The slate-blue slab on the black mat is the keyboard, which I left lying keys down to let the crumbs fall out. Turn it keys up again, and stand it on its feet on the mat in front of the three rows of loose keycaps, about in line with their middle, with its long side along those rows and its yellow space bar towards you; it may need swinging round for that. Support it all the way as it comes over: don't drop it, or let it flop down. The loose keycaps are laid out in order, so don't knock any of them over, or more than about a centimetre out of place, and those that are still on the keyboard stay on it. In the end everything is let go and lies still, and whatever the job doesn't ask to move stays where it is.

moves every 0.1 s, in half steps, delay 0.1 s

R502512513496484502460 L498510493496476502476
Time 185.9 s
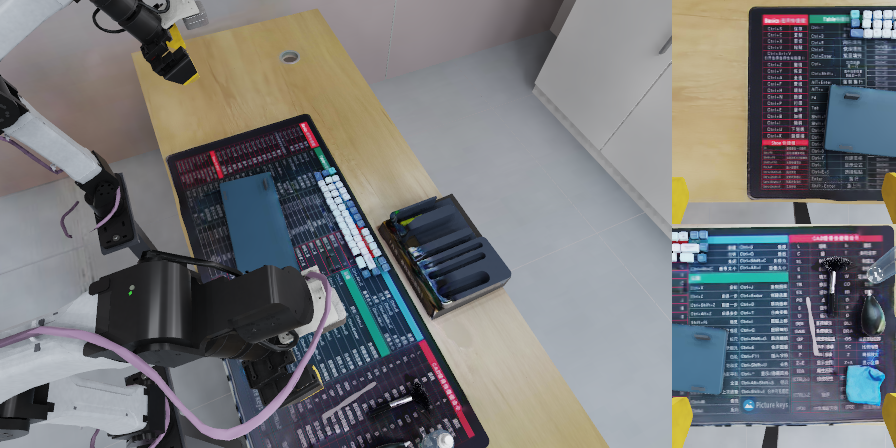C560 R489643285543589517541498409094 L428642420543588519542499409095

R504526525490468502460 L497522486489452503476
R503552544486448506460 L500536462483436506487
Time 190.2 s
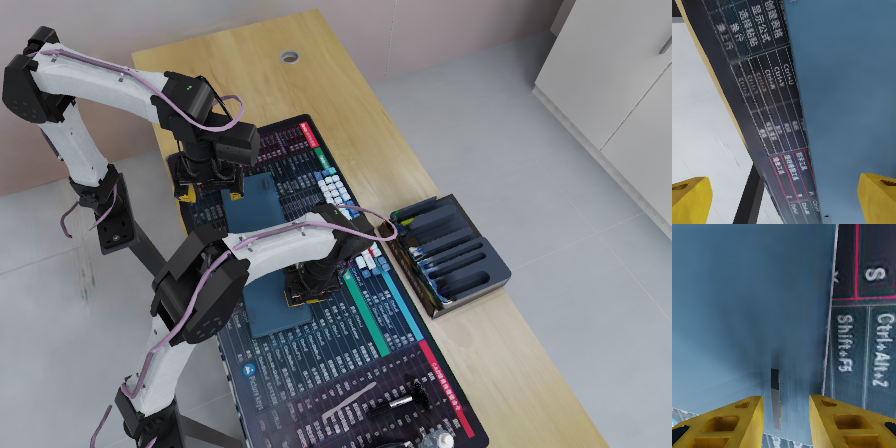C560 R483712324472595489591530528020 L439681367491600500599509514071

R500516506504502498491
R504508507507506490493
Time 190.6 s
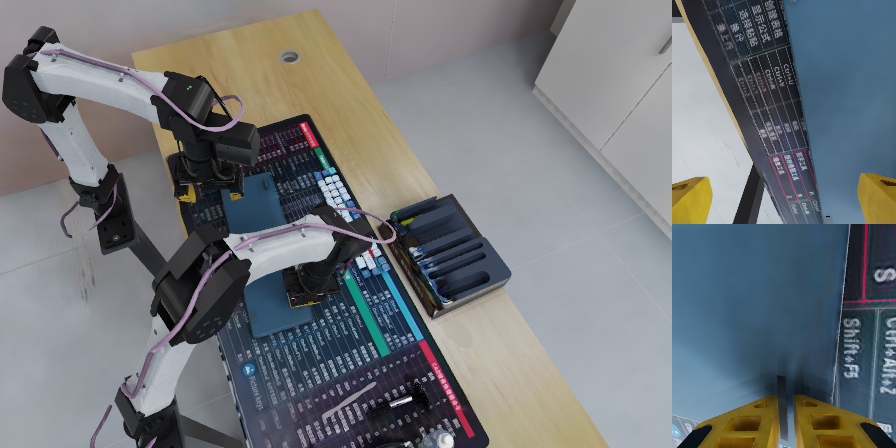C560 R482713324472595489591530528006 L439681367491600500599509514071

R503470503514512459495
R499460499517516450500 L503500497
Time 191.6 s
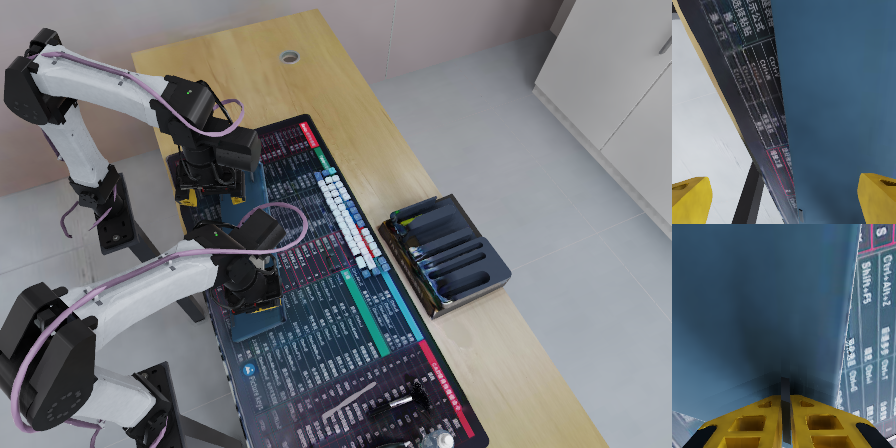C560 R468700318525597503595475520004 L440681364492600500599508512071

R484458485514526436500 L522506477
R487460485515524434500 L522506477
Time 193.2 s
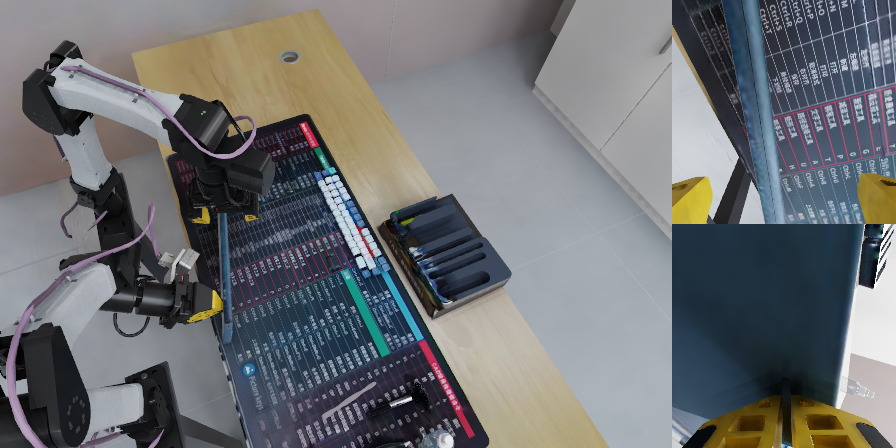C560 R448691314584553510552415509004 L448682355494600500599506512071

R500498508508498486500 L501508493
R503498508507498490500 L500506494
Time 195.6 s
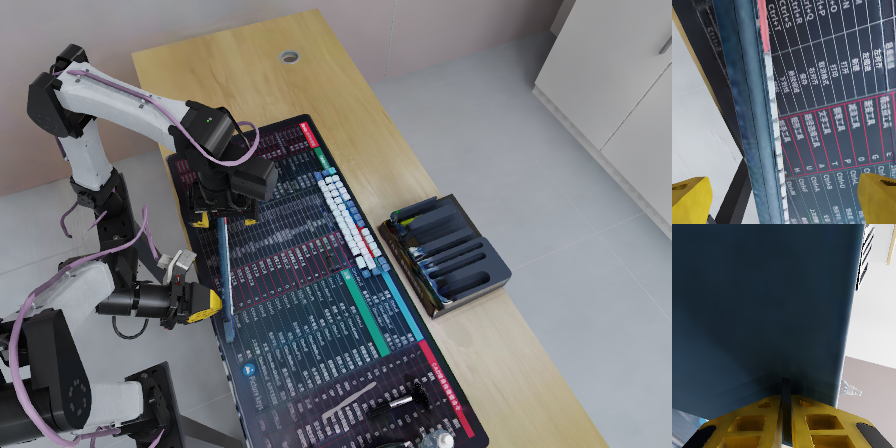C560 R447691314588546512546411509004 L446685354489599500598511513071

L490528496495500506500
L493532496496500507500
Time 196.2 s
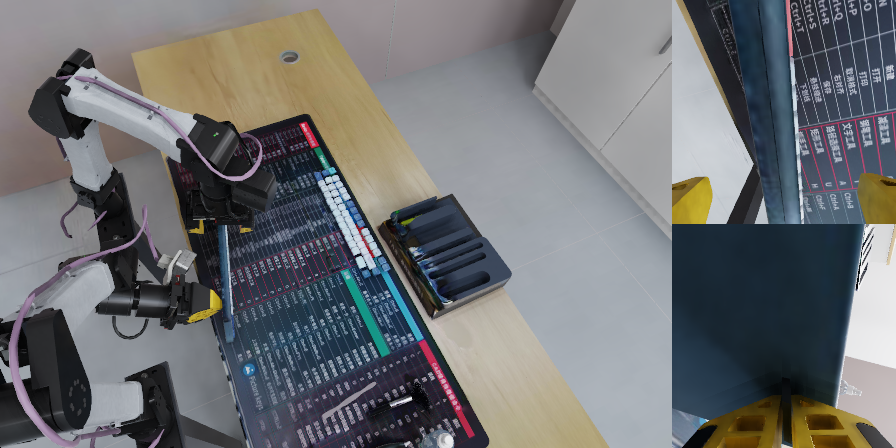C560 R447691314588546512546411509004 L443690353483598499598517513063

L499512499499502501482
L499510499
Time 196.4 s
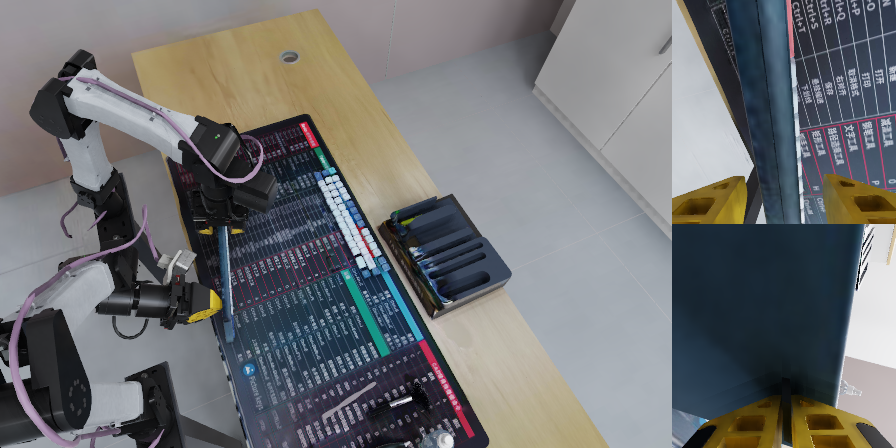C560 R447691314588546512546411509004 L443691353482598499598518513037

L499510499
L499510499
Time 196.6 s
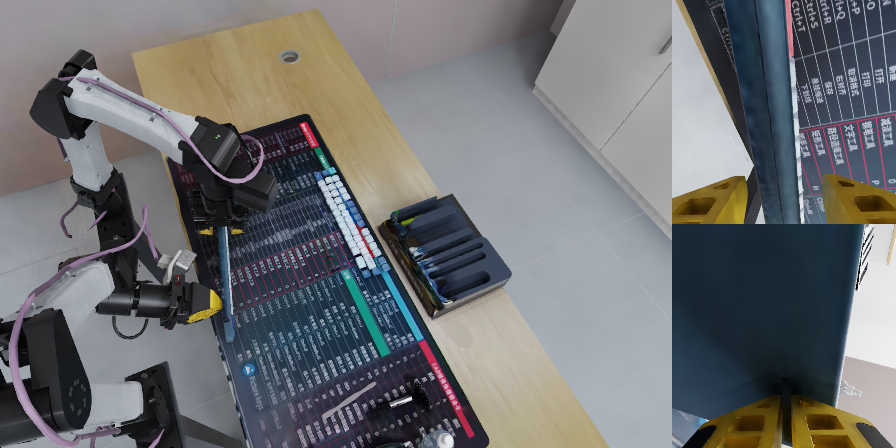C560 R447691314588546512546411509004 L443691353482598499598518513037

L499508499499500501464
L500506500499500501464
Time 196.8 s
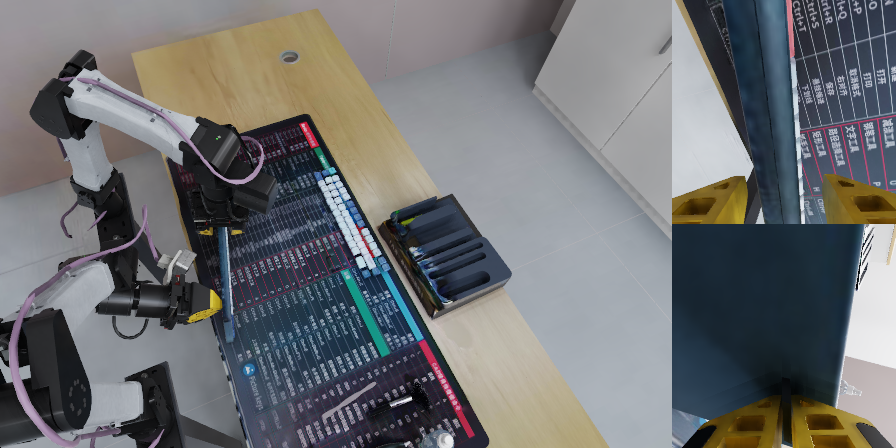C560 R447691314588546512546411509004 L443691353482598499597518513026

L500504500500500500486
L499504499499506501486
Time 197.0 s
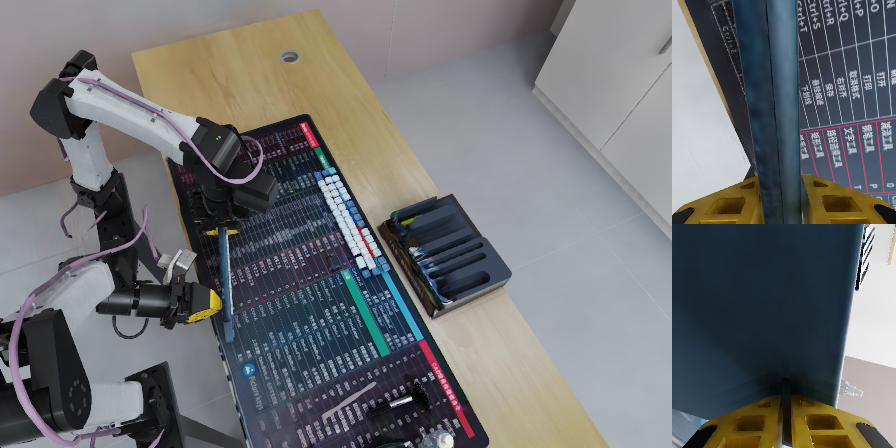C560 R447691314588547512546412508004 L443691353482598499597518516016

L499504499499508501486
R480496495485492508524 L500502500499506501490
R461494488466484515524 L500504500499506501490
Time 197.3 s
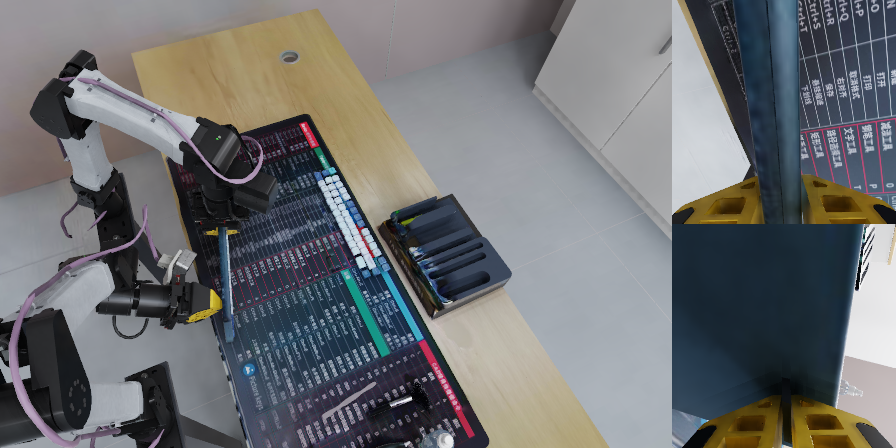C560 R447691315588547512546412508007 L443691353482598499597518516015

R461484477456466532517 L497498500500506494490
R473482450439454547500 L496492499500506489490
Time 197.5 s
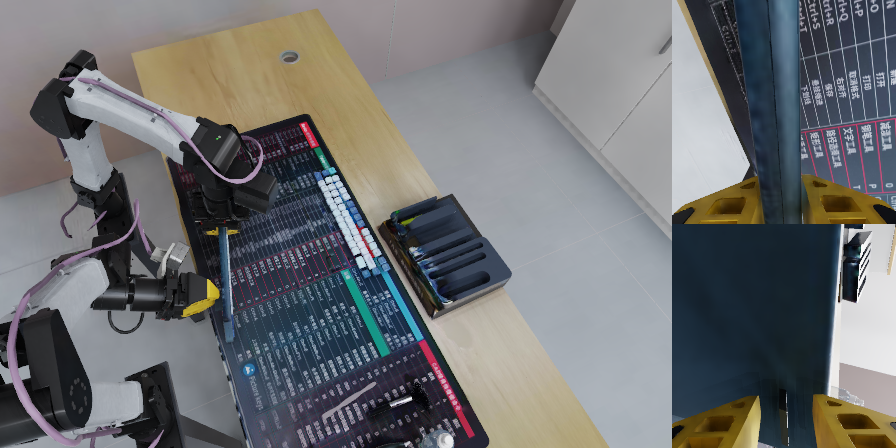C560 R444689319586549518548413508026 L443691353482598499597518516015

R506476423438444560500 L494482500501506482490
R524476416441434565500 L499472501502506477490
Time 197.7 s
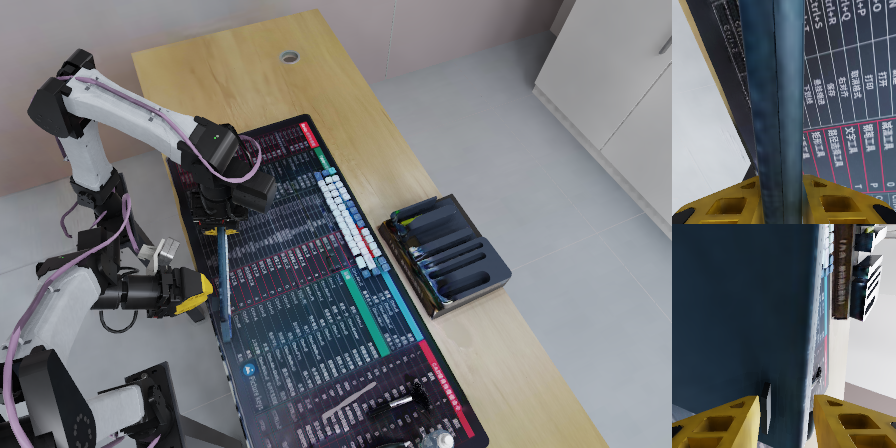C560 R443684317578558524555418515026 L442691353483599498597517516015

R545478411444436562500 L510464504502506472490
R548478417449432562500 L520454508500504467490
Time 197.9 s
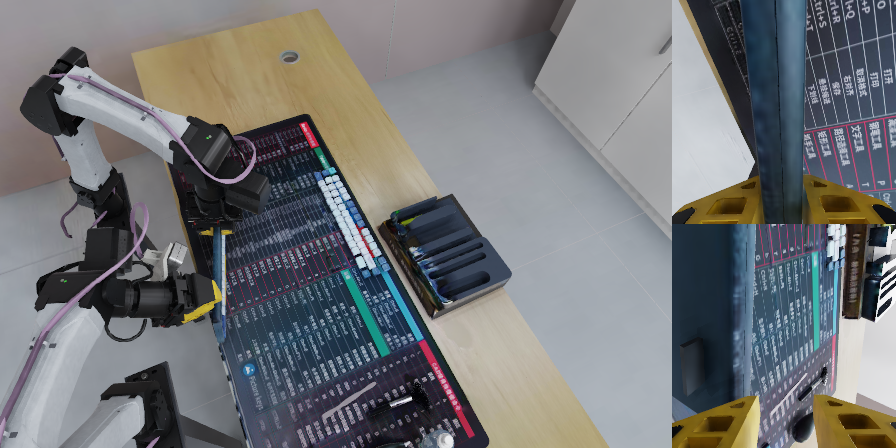C560 R450678310570567525564426521026 L440691353485599499598515513015

R554478419454436564500 L532450513500510467490
R553476423461438568500 L540446516502514466490
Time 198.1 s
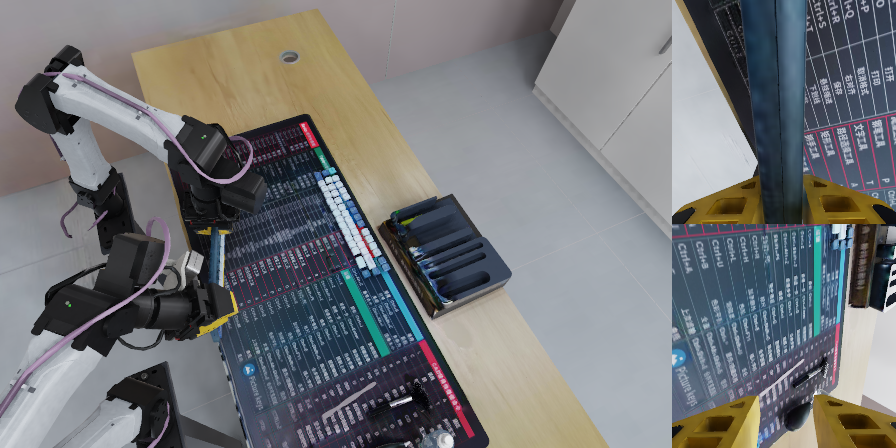C560 R459673303563575520570434527026 L440691353487599499599513509015

R548478441474440569500 L547444520501524470490
R537484464484442567500 L550438523499534475490
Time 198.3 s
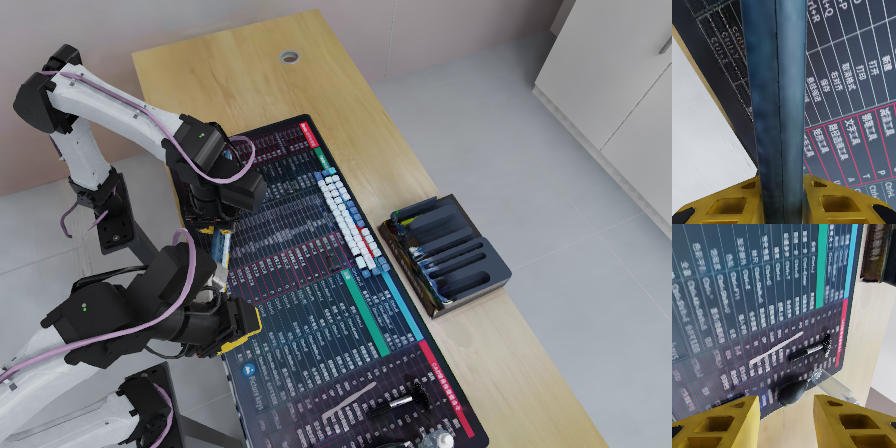C560 R471667293555583512577444532026 L442691354490600500600510501015

R515498490495448558500 L559434522498554476490
R504498496504460548500 L563436521499570477490
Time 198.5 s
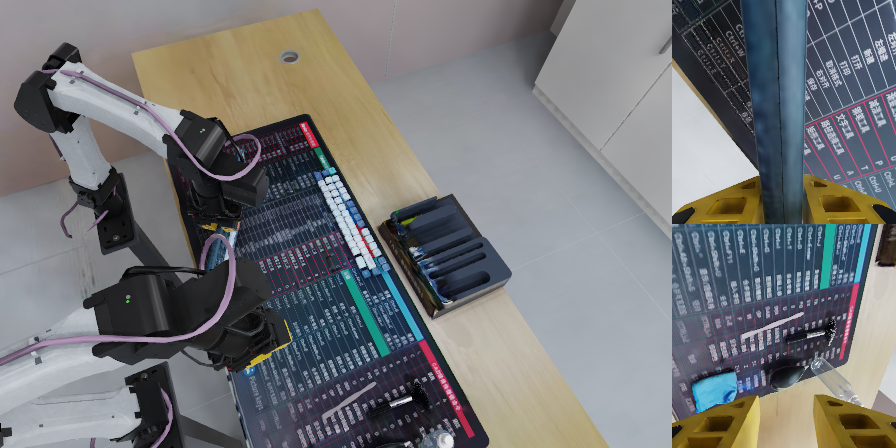C560 R480664288544589509580456540026 L445689355494600499599506489015

R476504505508470538500 L551452518502588483490
R458514513509476534500 L539462517505602489490
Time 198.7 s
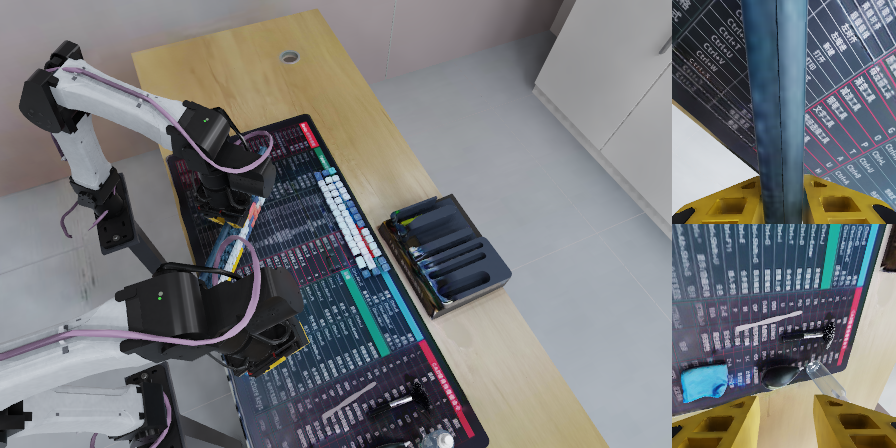C560 R485661286540591510580460545026 L449687356498600498595502470015

R443526520509478531500 L524464515505612489490
R445526520511482529500 L520462511504618487490
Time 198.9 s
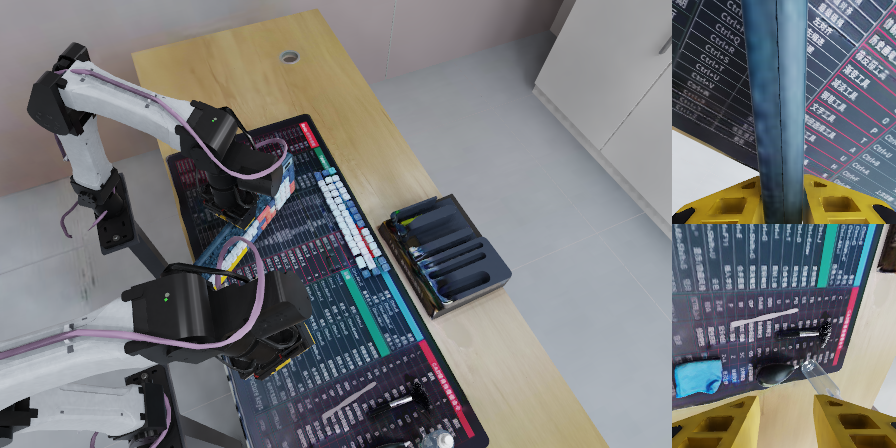C560 R485661286538592510579462547026 L451687356497600498583502445015

R448524520512484528500 L511460505504622484490
R450524518512486528500 L507460501504622484490
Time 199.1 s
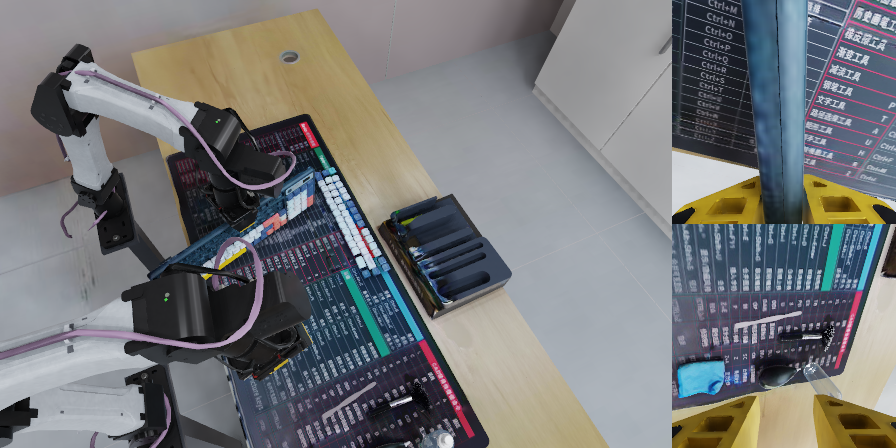C560 R485661286537592511579463549026 L451688356496600498562501421015

R454522517509490525500 L498460496502624483490
R462520514508492521500 L488460492501624484490
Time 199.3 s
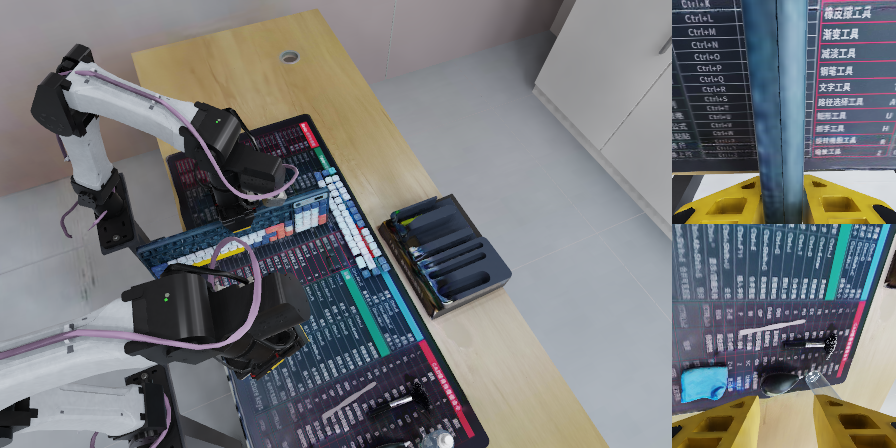C560 R483662287534593513579464550026 L451688357496600498533500406015

R472516509506494517500 L476462485501626484490
R482514508505496513500 L470456480500624483490
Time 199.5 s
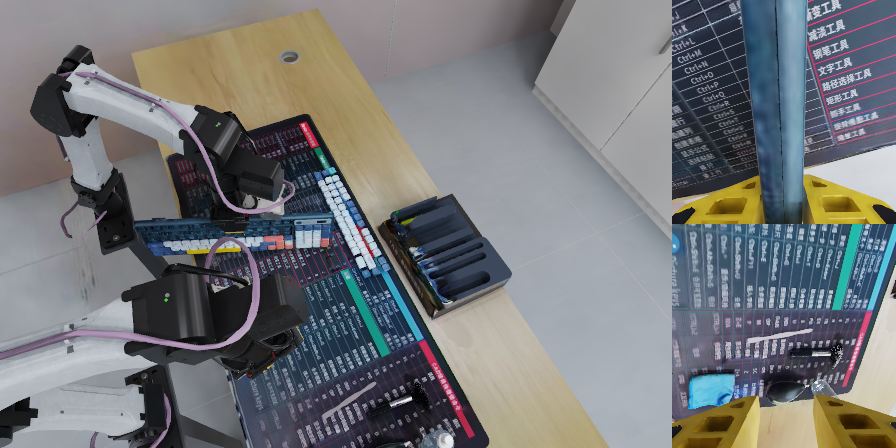C560 R481662287530594515579467551026 L449689357494600500502500400015

R490510505503500508500 L465454473495624485490
R496506502 L464452471495620485490
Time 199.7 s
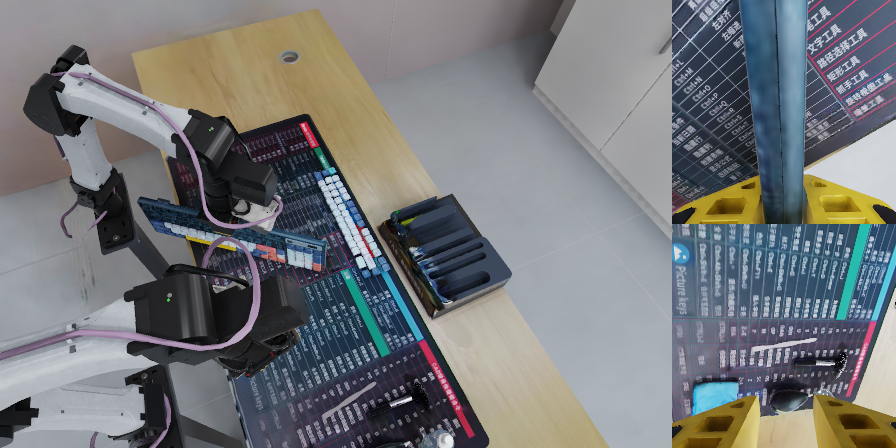C560 R479663288527595517579468552026 L446689355494600502469500405015

L470454474494606483490
L477454475492594482490
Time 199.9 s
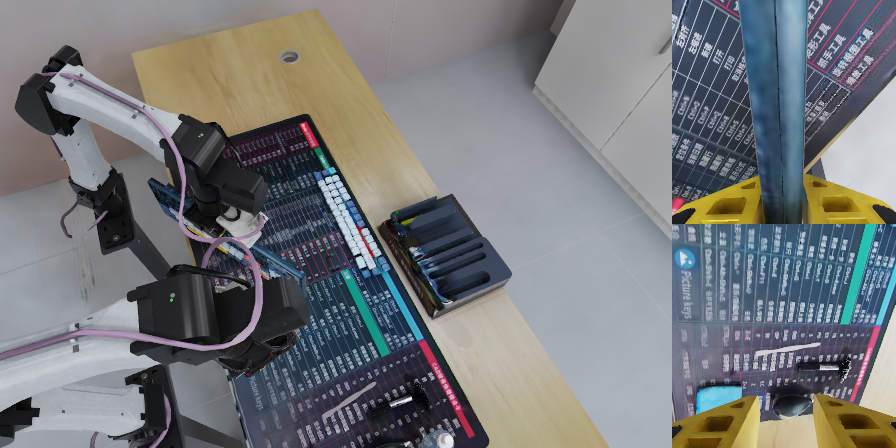C560 R479664288525595518580469552026 L443689353493600502440498420015

L484460479492576482490
L492464482491560480490
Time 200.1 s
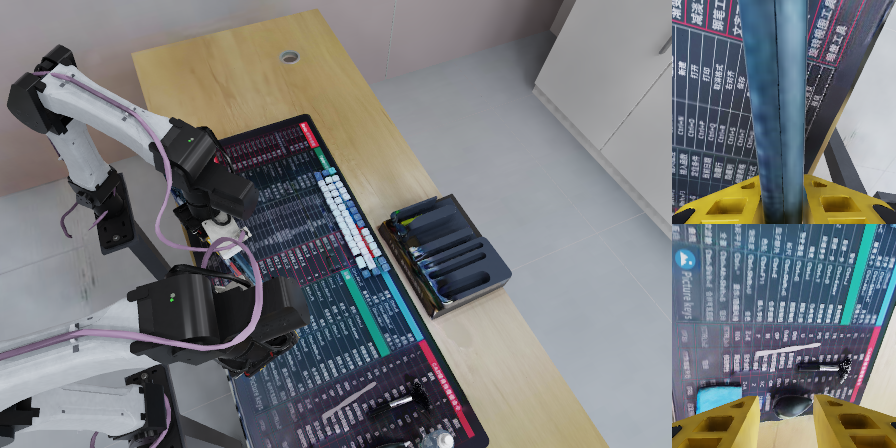C560 R479664288525595518580469552026 L439689352493600503421496439015

L501470487491540480490
L507474487492526482490
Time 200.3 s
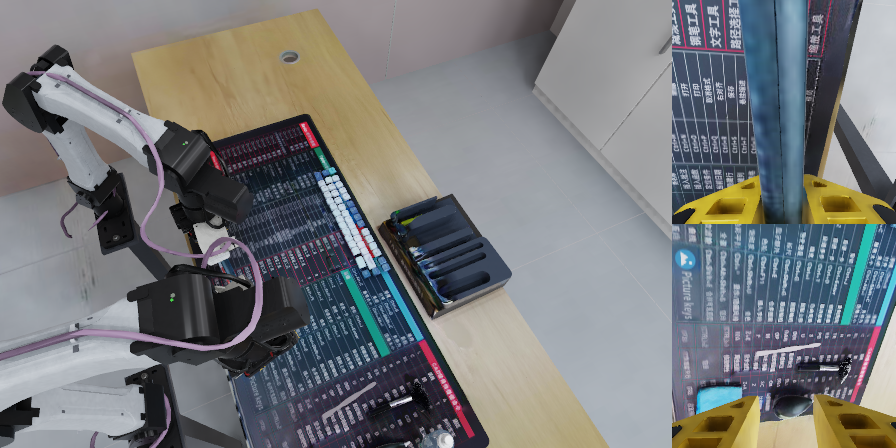C560 R479664288525595518580469552026 L438690351493600503412495453015

L510480490491512483490
L510486490492504485490
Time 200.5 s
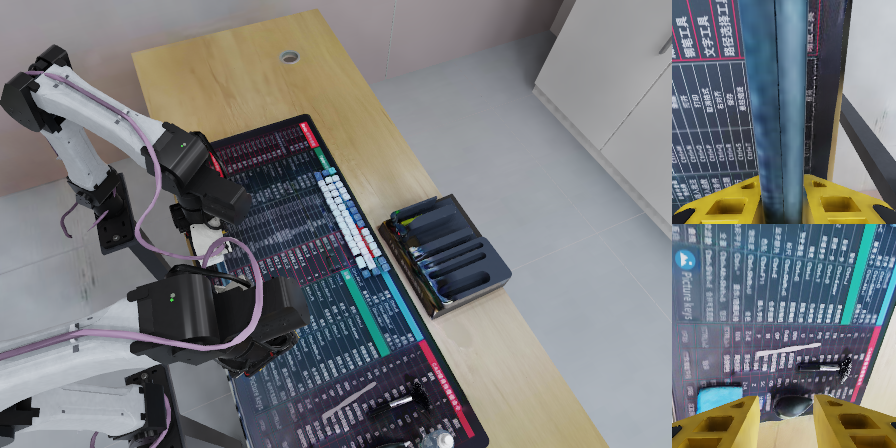C560 R479664288525595518580469552026 L438691351494600502408495461015

L505494491494498489490
L504502493495494490490
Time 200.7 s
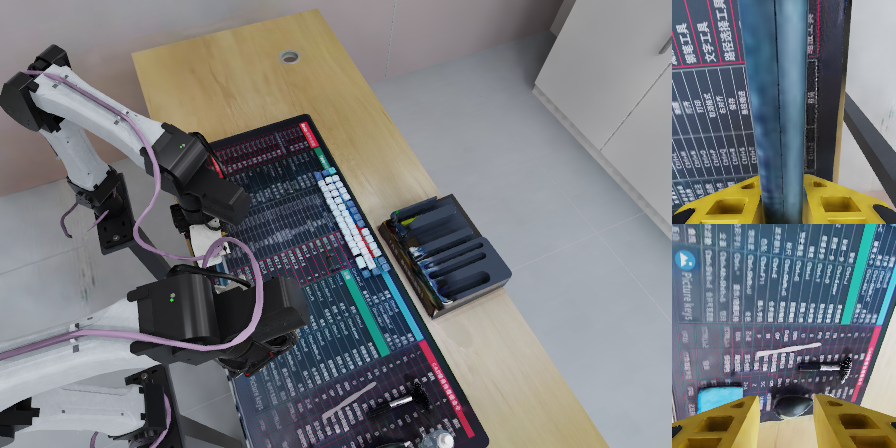C560 R479664288525595518580469551026 L438691351495600502407496463015

L501508493496494493490
L497516494496494496490
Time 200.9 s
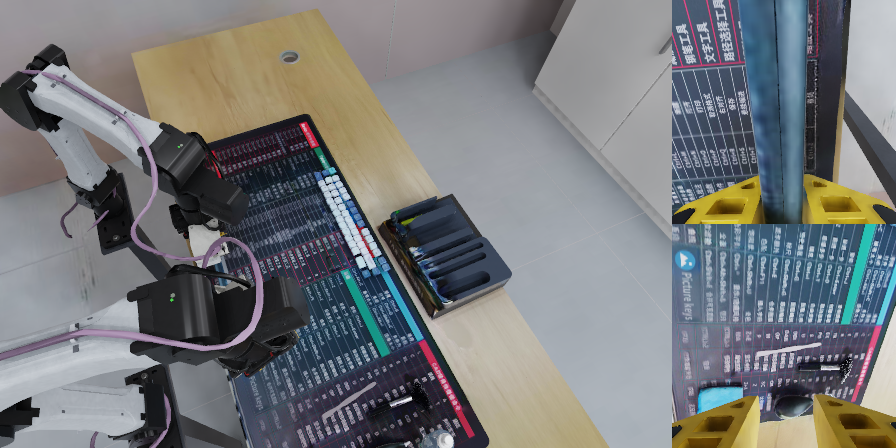C560 R479664288525595518580469551026 L437691351496600502407497463015

L503516500496494502490
L510518504495494506490
